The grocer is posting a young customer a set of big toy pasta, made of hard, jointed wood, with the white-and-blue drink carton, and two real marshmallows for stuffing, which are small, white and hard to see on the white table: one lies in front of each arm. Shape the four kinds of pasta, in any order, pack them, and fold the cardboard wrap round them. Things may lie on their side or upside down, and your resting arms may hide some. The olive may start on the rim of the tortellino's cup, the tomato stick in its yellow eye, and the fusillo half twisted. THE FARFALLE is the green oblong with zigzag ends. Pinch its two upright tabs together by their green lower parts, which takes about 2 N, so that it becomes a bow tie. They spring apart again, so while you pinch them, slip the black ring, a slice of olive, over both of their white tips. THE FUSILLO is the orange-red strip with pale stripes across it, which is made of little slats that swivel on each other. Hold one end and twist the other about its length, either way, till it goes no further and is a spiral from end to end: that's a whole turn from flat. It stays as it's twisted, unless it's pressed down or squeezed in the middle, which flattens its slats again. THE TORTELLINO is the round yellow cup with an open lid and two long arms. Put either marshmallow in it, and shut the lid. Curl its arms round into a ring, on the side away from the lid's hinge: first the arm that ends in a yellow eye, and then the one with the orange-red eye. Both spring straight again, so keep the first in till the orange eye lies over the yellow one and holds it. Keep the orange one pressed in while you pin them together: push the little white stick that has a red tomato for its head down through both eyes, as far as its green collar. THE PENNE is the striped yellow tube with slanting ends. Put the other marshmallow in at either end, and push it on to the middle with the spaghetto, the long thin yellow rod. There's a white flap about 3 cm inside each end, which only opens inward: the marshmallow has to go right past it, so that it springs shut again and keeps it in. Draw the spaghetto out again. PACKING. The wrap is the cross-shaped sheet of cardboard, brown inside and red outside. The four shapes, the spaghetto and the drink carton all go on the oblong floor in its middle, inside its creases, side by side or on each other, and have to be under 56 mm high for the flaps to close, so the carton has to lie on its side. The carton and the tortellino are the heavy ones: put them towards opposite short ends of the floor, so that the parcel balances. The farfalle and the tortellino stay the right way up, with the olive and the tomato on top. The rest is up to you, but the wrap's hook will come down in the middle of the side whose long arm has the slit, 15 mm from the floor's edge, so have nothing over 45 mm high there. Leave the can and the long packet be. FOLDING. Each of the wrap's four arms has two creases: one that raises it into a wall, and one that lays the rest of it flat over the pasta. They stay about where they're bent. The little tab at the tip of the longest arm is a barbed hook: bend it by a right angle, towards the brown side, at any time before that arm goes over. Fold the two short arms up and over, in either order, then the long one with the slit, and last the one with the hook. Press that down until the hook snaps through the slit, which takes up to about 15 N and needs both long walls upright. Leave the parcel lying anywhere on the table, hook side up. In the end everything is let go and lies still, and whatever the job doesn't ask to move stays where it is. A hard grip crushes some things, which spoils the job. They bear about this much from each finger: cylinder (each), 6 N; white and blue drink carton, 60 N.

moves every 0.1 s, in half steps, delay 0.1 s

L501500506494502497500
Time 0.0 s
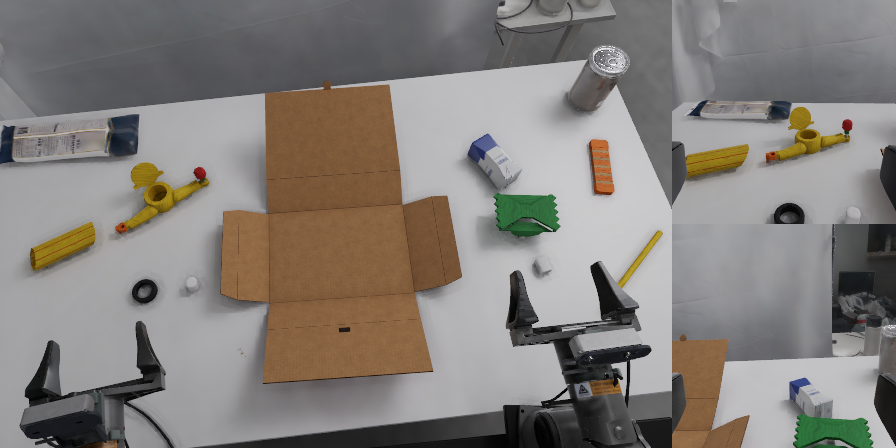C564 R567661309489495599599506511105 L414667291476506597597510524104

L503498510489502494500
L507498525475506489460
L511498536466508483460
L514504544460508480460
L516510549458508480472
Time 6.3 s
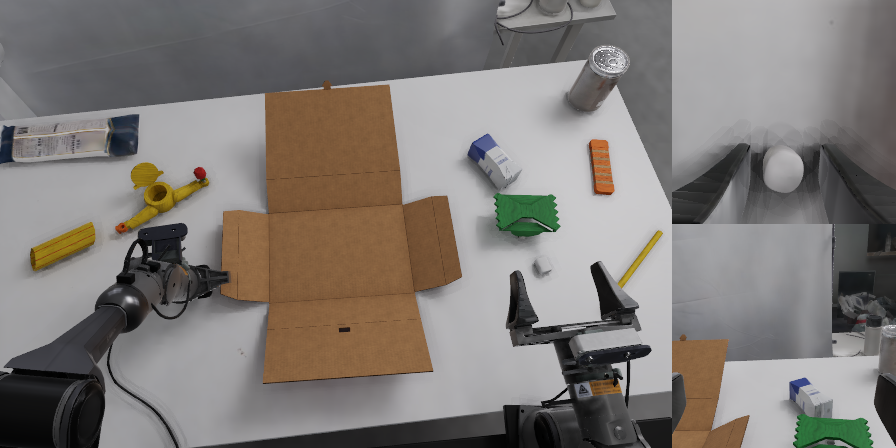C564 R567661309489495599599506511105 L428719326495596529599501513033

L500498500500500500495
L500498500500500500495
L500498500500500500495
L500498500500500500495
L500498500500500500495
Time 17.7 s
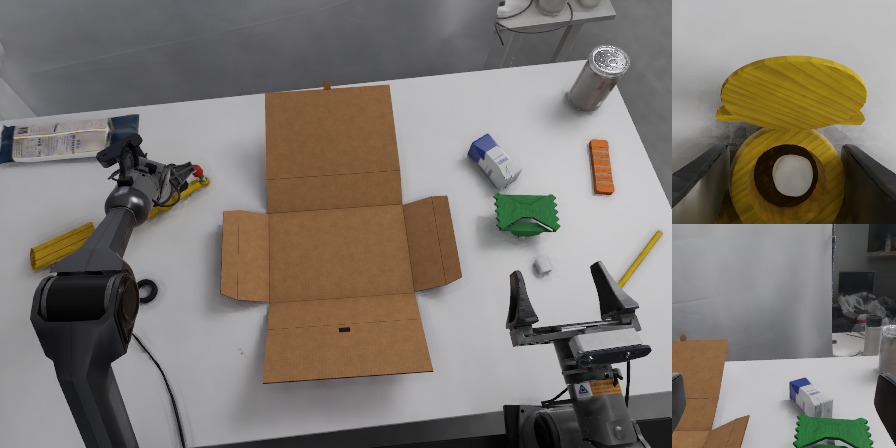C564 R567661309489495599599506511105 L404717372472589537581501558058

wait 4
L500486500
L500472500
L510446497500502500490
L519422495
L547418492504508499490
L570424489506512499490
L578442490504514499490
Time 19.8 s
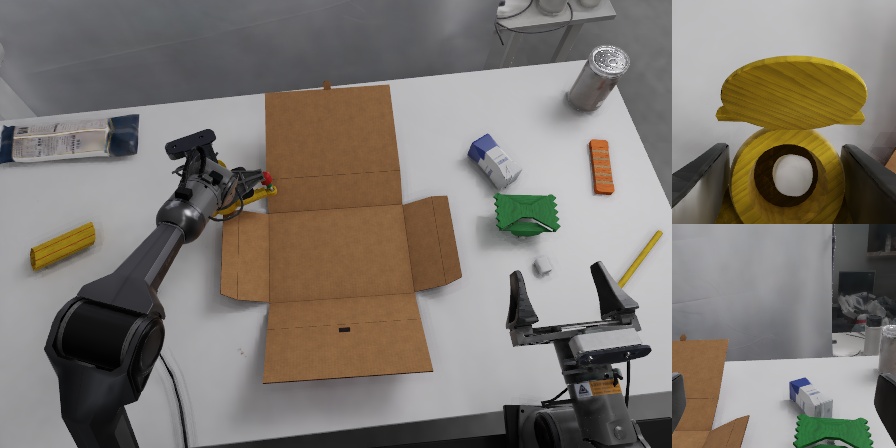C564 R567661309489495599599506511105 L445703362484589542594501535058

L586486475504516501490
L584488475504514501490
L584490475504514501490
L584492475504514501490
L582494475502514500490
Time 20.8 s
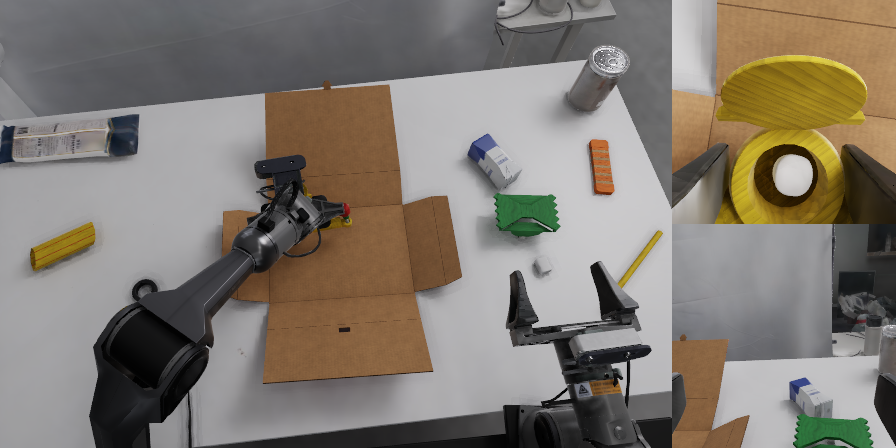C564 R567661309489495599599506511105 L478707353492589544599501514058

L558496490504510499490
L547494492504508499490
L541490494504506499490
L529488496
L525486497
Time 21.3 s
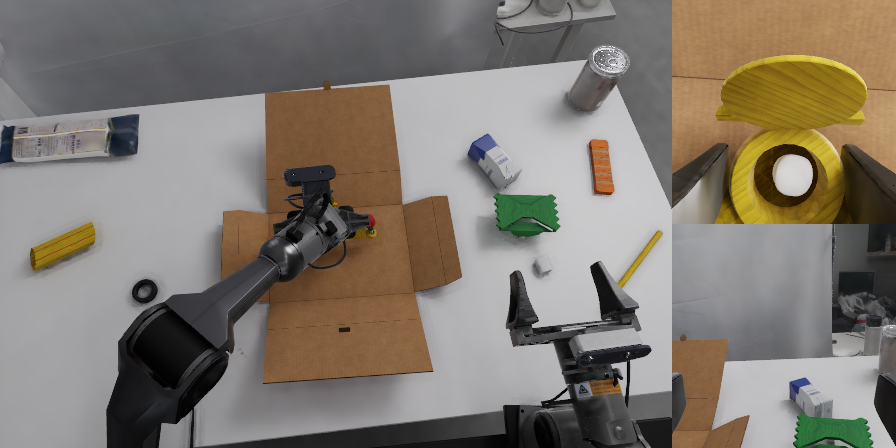C564 R567661309489495599599506511105 L487709351495589544600501509058

L521486497504502501490
L521488497504504501490
L521488497
L523488497
L520486499504504499490
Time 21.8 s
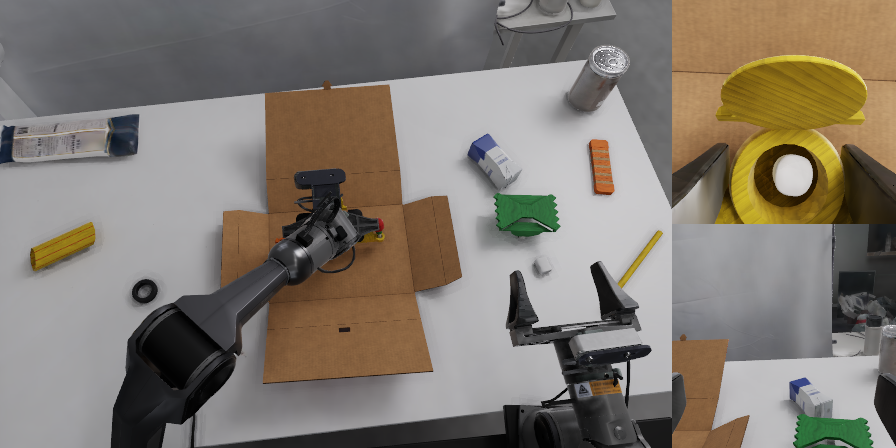C564 R567661309489495599599506511105 L491710350496589545600501507058

L514484498
L510484499
L508484501
L508484501
L508484501
L508484501
L506484503
L504486503
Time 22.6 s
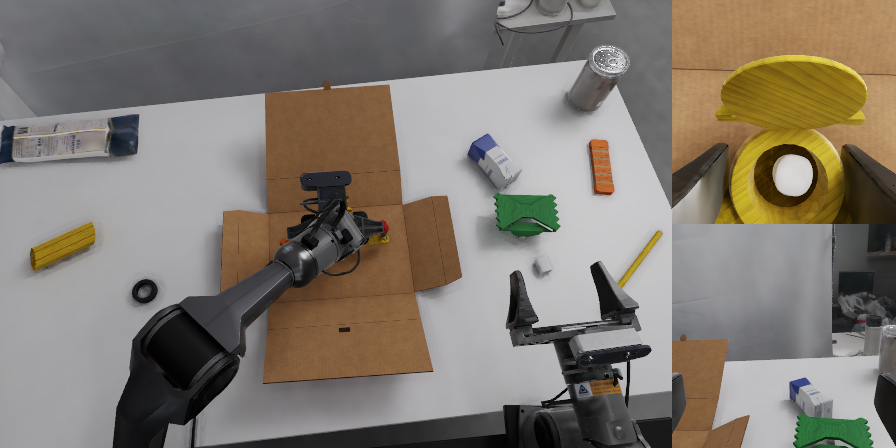C564 R567661309489495599599506511105 L493710350496589545600502505058

L502488502
L500490502
L500494500
hold
hold
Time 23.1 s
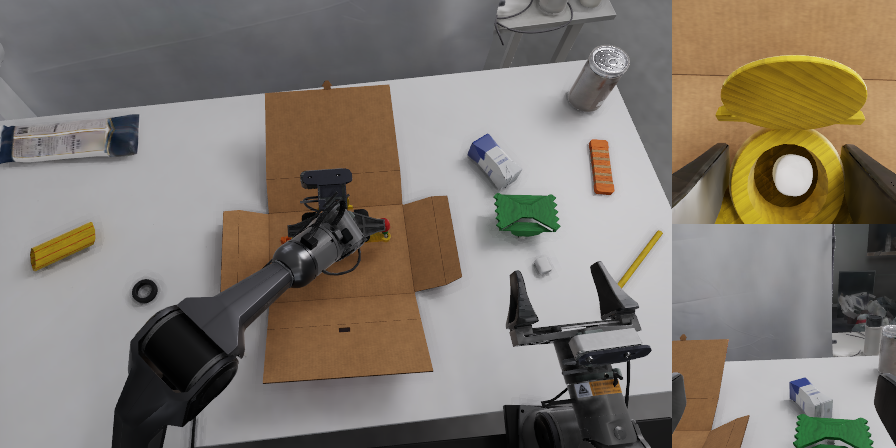C564 R567661309489495599599506511105 L493709350497589546600501505058

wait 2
L500512500
L500524500
L500530500
L500536498
L500540498
L501538496
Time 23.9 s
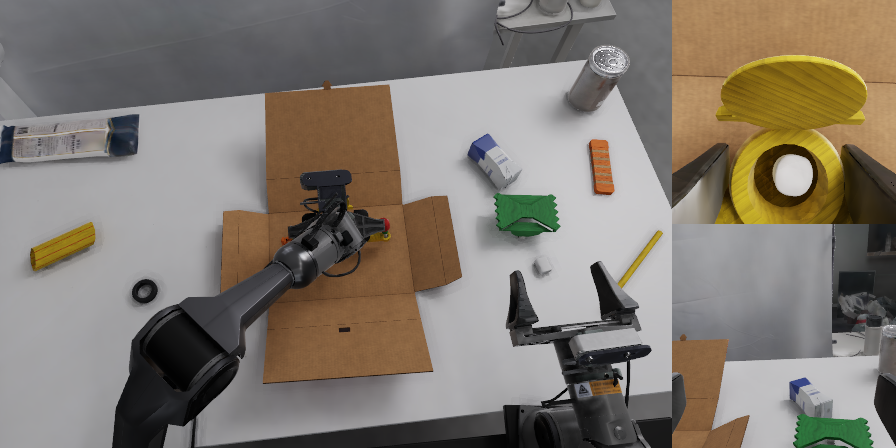C564 R567661309489495599599506511105 L493711351497588547600500506057

L501536496496500501490
L501530496
L500528498
L500528498
L500524498
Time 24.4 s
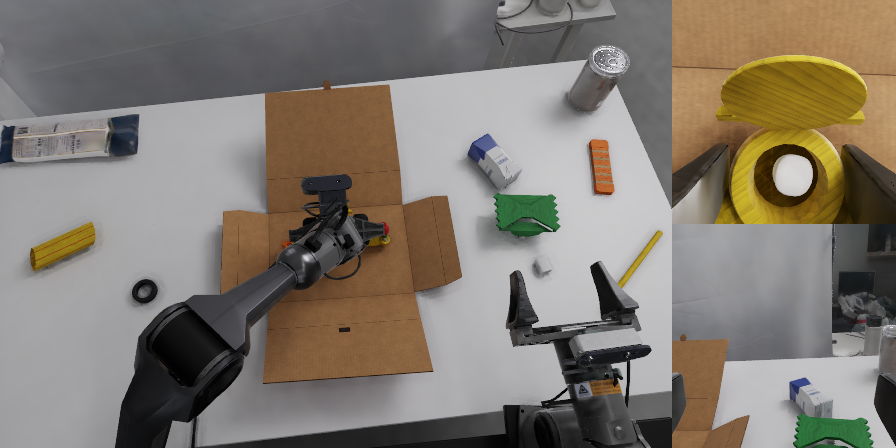C564 R567661309489495599599506511105 L493714351496589546600501507057

L500520498
L498518498
L499518496
L499518496
L499518496
L498516498498502502524
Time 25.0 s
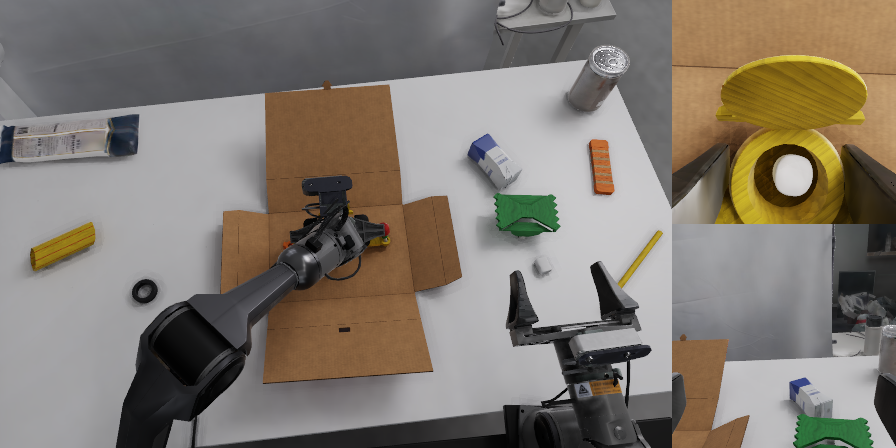C564 R567661309489495599599506511105 L493716350496589546600501506057

L498510498500500502524
L498504500500500500519
L498504498
L497506495
L497506495
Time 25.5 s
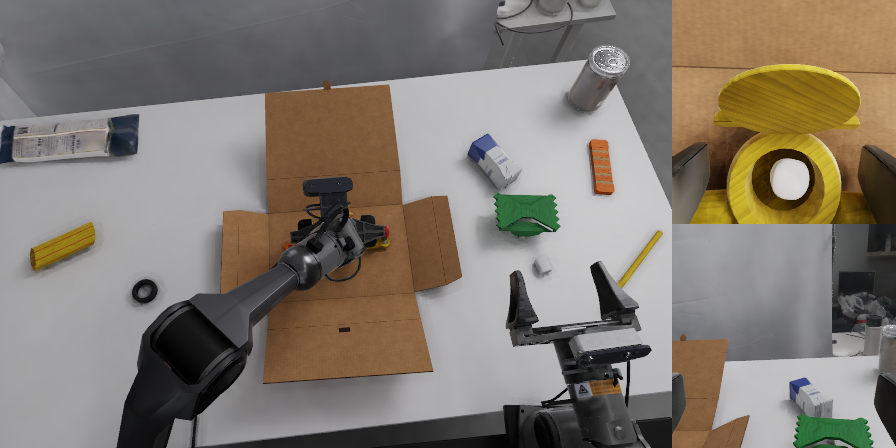C564 R567661309489495599599506511105 L493716351497588547600501506079

L497504495
L498502498
hold
hold
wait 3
R497488510497498495500 L499488496
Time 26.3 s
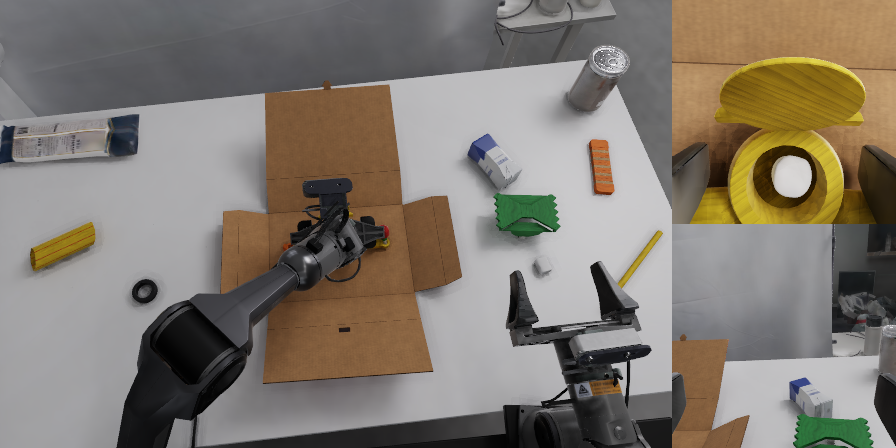C564 R567661309489495599599506511105 L493716350497589546600501506079

R493476521493498493500 L499474492
R480462542490492486460 L499452490502504502500
R470450556488488482460 L499436490502506502500
R468452560491488481460 L501434490502508500500
R459466563491484481469 L504430503504516499460
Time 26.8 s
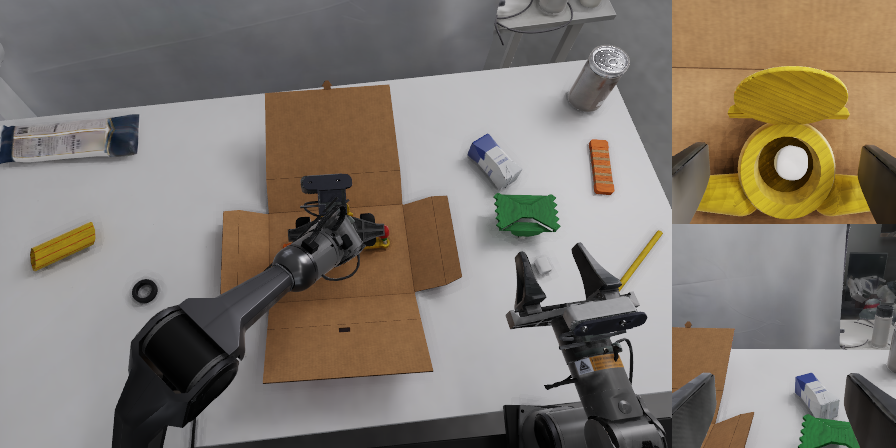C564 R563655318483507598599500517052 L493708349498588547600501503072

R451482564489482480482 L504428515508524497460
R447490563488480482495 L505428523510528497460
R443502561488478482500 L502430531512528498460
R441512561488476484500 L503432535515532496468
R444518555487478488500 L506438533515532494486
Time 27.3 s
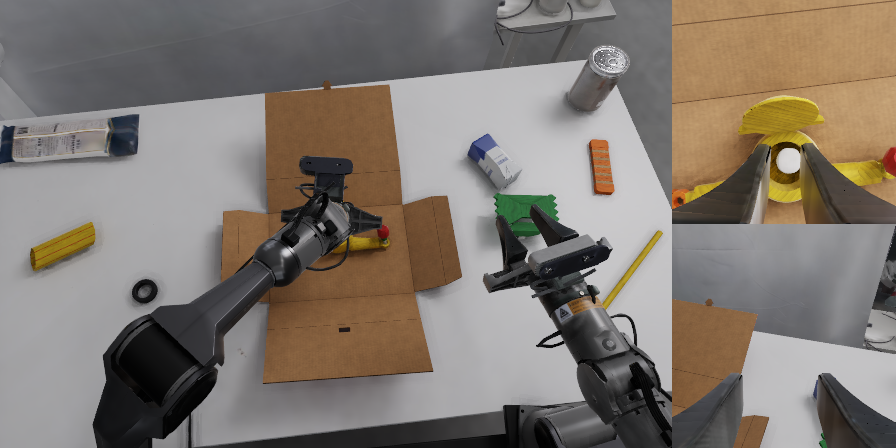C564 R552657330472521594595490531041 L493696352508586550599501484000

R443526549485476490500 L507448535515532494500
R439534544483474492500 L509456536515532494500
R440538538483474494500 L509462536515532494500
R441546532481474493500 L509472536515532494500
R444552529481476493500 L509480536517534492500
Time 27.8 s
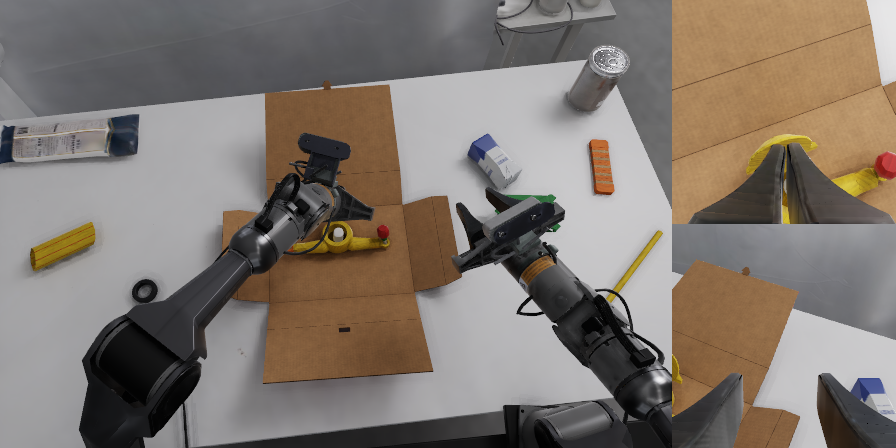C564 R540666338459535584587488547041 L494691358521583552593500462000

R448552527481480493500 L508486533517532492500
R449558521481480493500 L506500533515532494500
R447562517478480495500 L504514531513532496500
R450560513478480495500 L502520531513530496500
R452566510478480495500 L501524524510524497500
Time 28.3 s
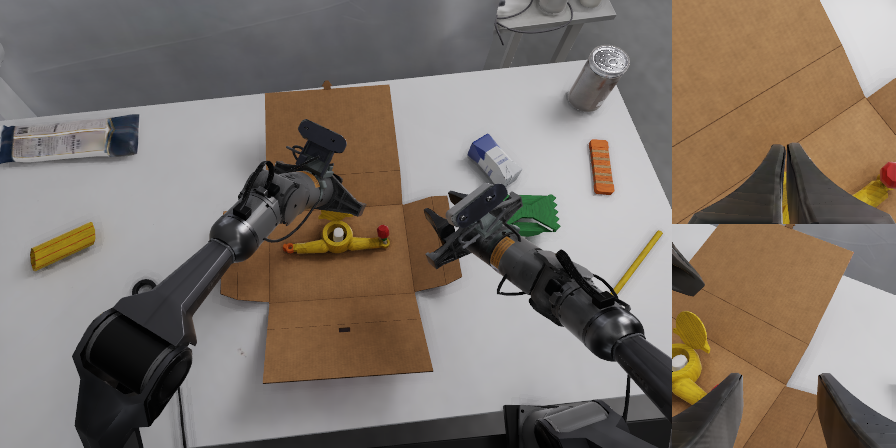C564 R531680342451551571580493560041 L495692363537578552582500442000

R453570506478480495500 L501520522508518497500
R455570504478482495500 L502516518508512497500
R460564501478484495500 L500510514506506499500
R466556499480486495500 L499504510
R472548496484488496500 L499502508
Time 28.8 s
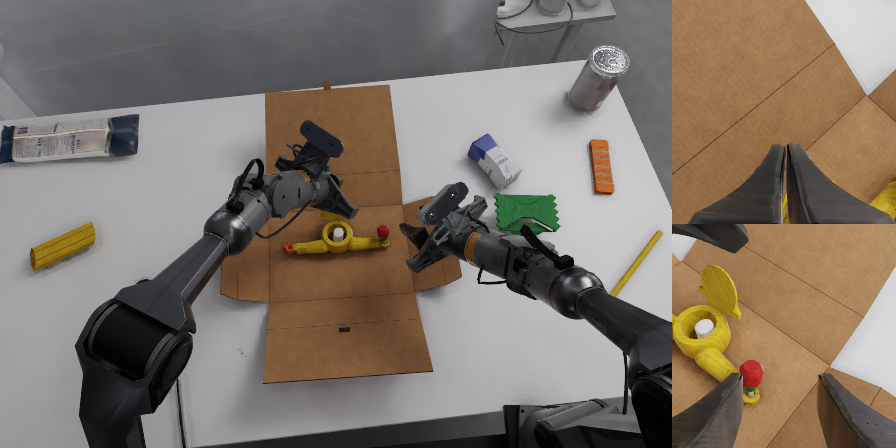C564 R524693342447562558573498569041 L495695364541576551577501436000

R478540497488490498500 L499502508
R480532497490492499500 L499502508
R486520500492494499500 L499502508
R488516500494494499500 L499500506
R490514499494494499500 L499498506
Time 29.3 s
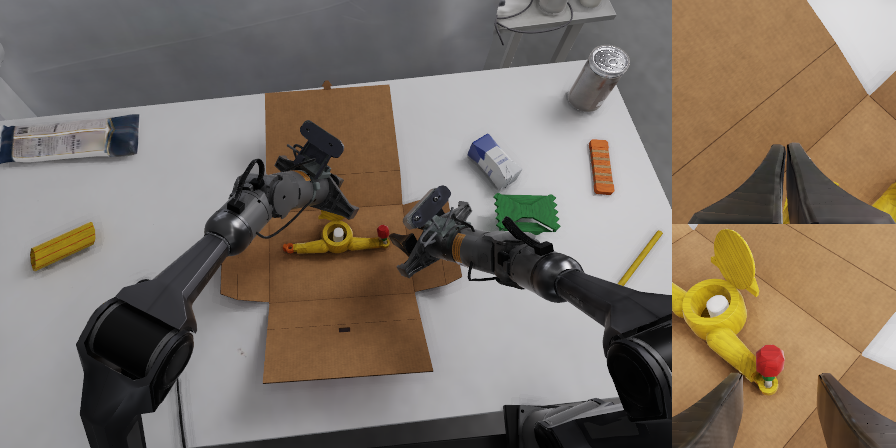C564 R521699342445567550569502572041 L495695365541576551577502436000

R490516499494494499500 L499498504
R490516499494496499500
R490516499494496499500
R490514499
R492508501
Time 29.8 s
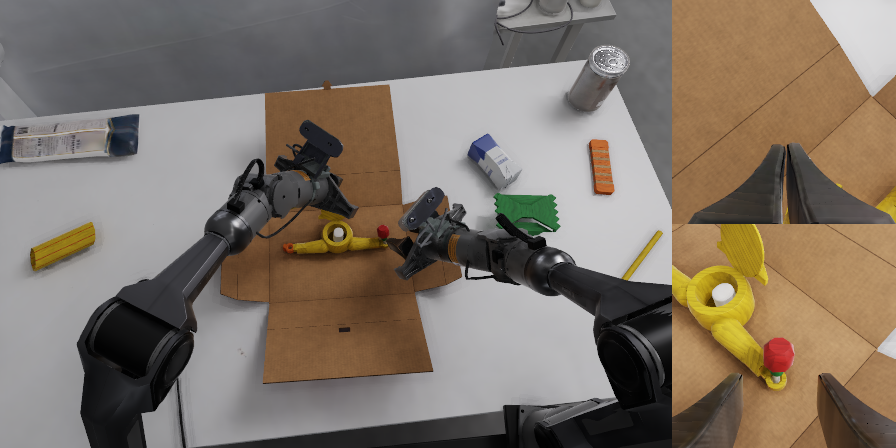C564 R520703341445570546567504574041 L495695365541575552577502436000

R494504501
R495500503
R495500503
R495500503
R495498503
R496498501
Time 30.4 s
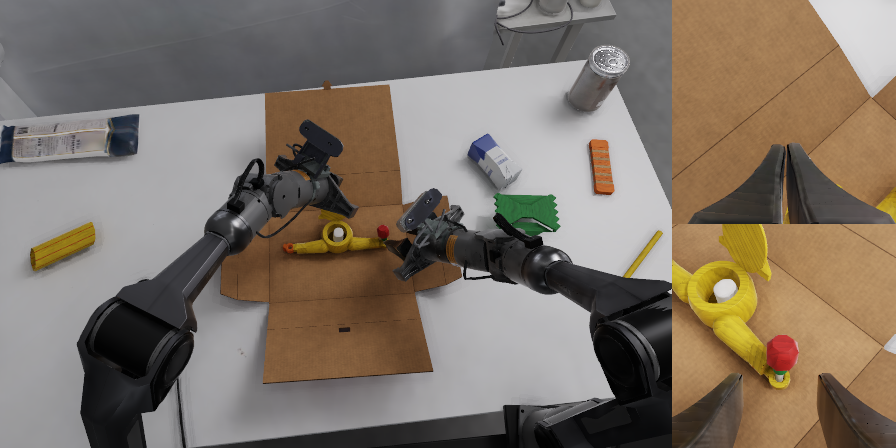C564 R519703341445570546567505574041 L495695365541575552577502437000

hold
hold
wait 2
R493508507500500502500 L500512500
R484516514497500504500 L500522500
R472528525497500506500 L501540494500498498500
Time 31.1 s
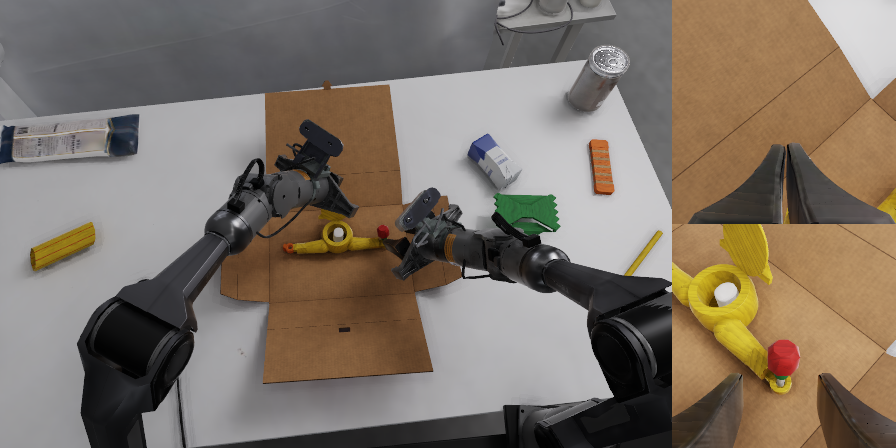C564 R517705342443569545567507574041 L495696366541574553578502437000

R465536532497502508500 L498558484
R470532526 L499550464
R477524519 L503534448
R486510510 L507518436
R493502505 L511520423496502501500
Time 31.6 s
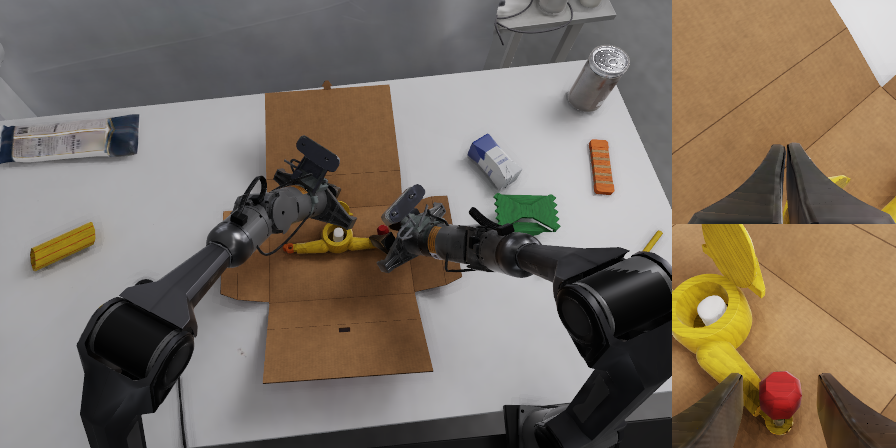C564 R512711346442568544567509573041 L494701362541573555579502439000

L510532425492504503500
L509540431492504503500
L505532448494502501500
L503522466
L503518476
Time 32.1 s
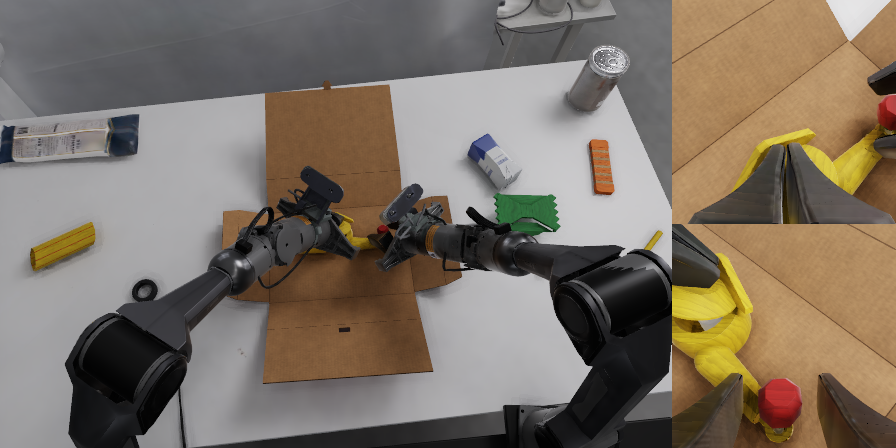C564 R512711347442568545567509573041 L495706351541575552579500438000

L503518480
L503520478
L503518480
L503520480
L503522480
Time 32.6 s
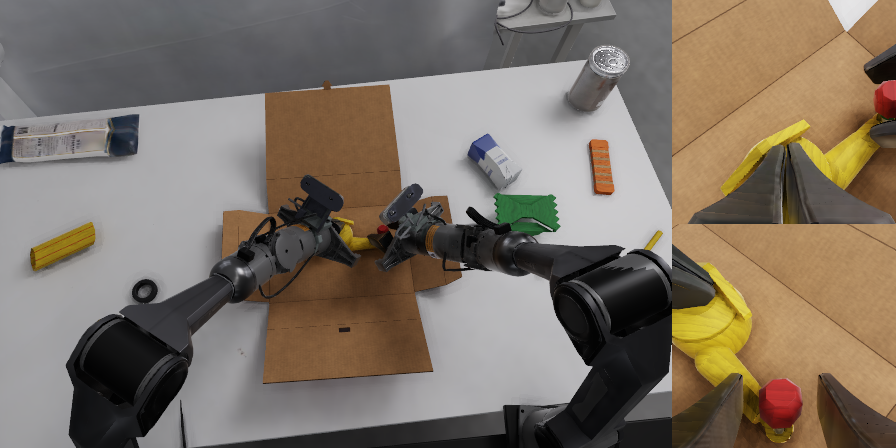C564 R512710347442568545567509573041 L496708349541574553579500439000

L500524482
R500500500500500500460 L500520484
R500500498500500500460 L500520484
R500500500500500500475 L500520484495502503500
R500500500500500500481 L500520484495502503500
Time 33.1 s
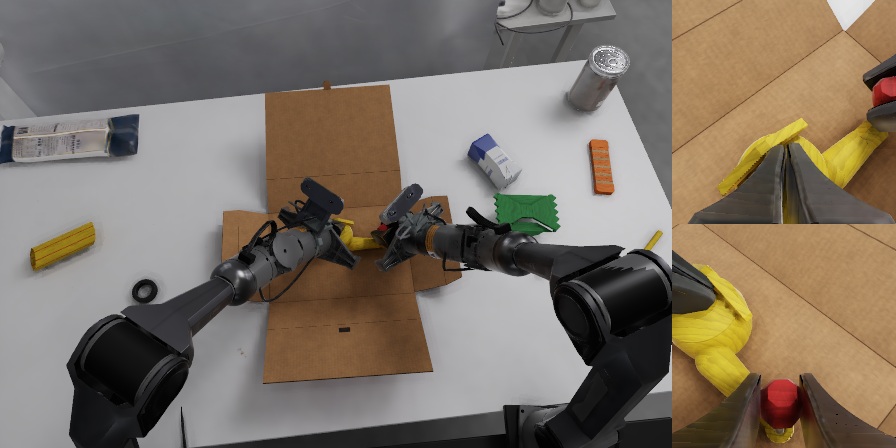C564 R512710347442568545567509573021 L496709349542573554579501439000

R500500498500500500481 L500520484495502503500
R500500500500500500481 L500520484495504503500
L500518484494504503500
L500518484494504503500
L500516486494502503500
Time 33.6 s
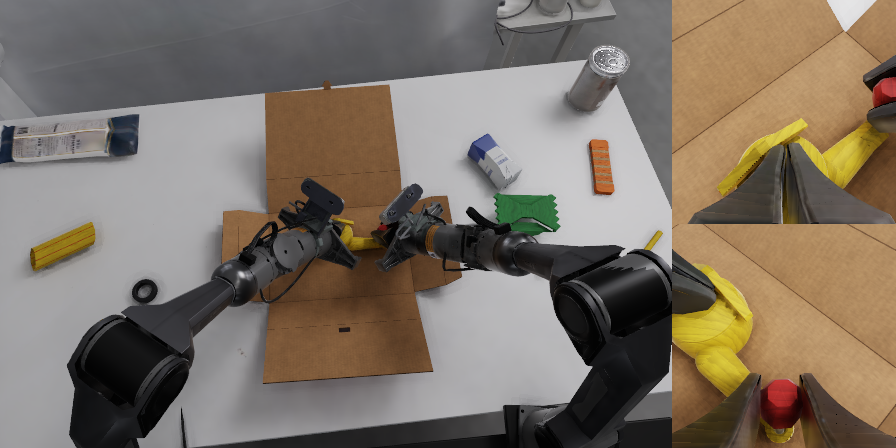C564 R512710347442568545567509574021 L496709349541573555579501439000

L500516486496502501500
L500514488
L500514488496502501500
L500514488494502501500
L500514488494502501500
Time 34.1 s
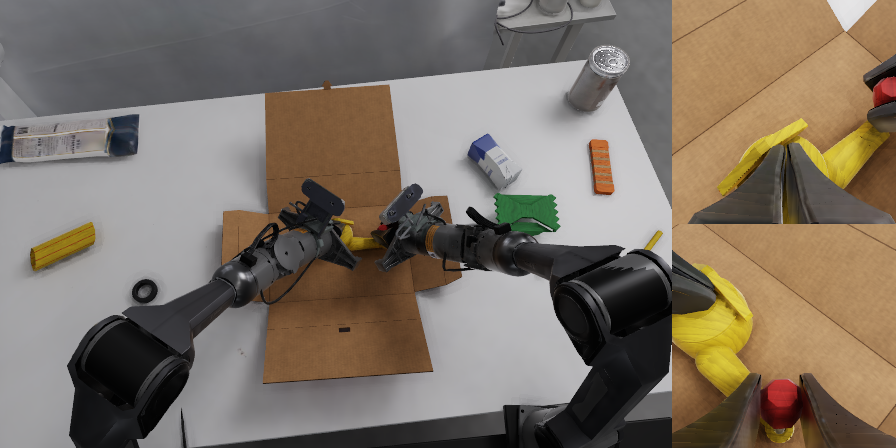C564 R512710347442568545567509574021 L496709349541572556579502439000

L500514488494502501500
L499514490494502501500
L499514490494502501500
R500492502 L500504488494502501500
R498486502 L502494488494504501500
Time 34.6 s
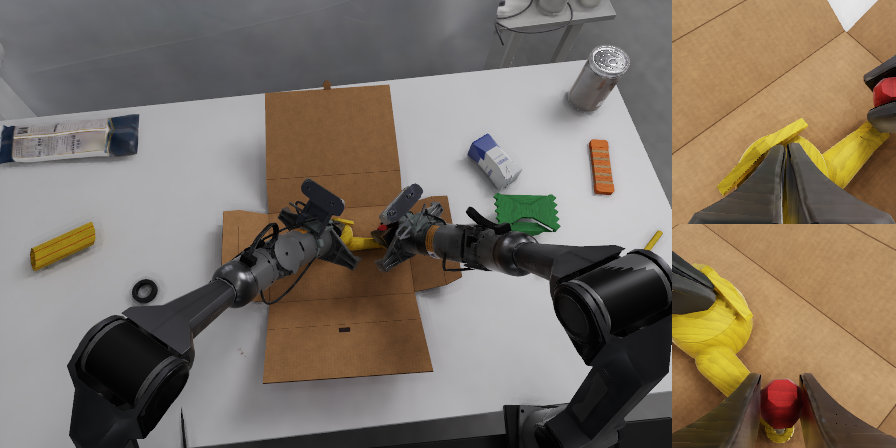C564 R512710347442568544567510573021 L496709349541573555579502439000

R497474506 L502466488494504501500
R495460509 L501438490
R496462512 L500412498500500498500
R499472508 L500384512508498497500
R503486506 L503386523515496494500
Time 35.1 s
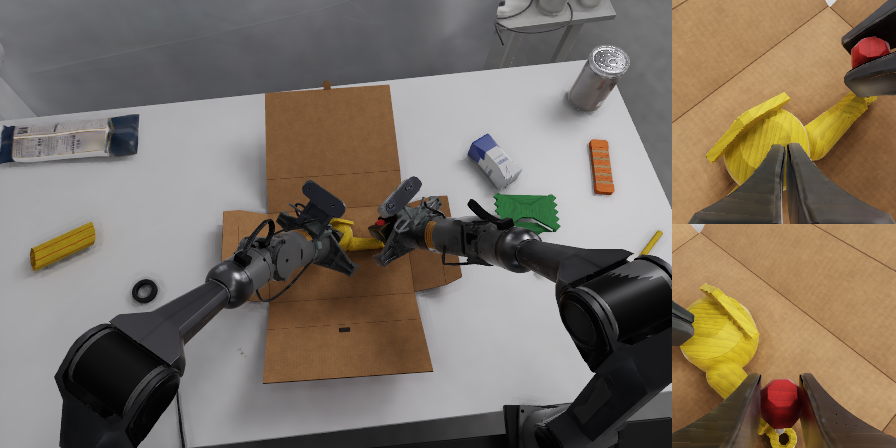C564 R511706347441568543567511574021 L495704344540578548577500437000

R505482507 L499382524525496495500
R505474507 L493380523535496495500
R503474506 L495394524533496494500
R503474505510496501490 L493390523540498491500
R499472504514492504490 L491384523546500490500
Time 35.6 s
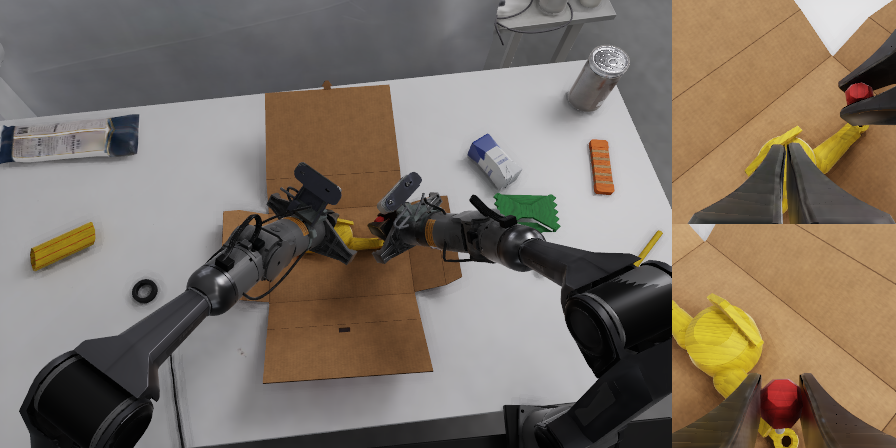C564 R510703348440567543565510575021 L492688346538570560578510439000

R499474504514492504490 L495396520540502489500
R498482502517490510490 L493390519544504488500
R498490502522486515490 L489384519548506486500
R495496503528482518490 L477392521556510487500
R495504505528482518490 L468402526558510490500
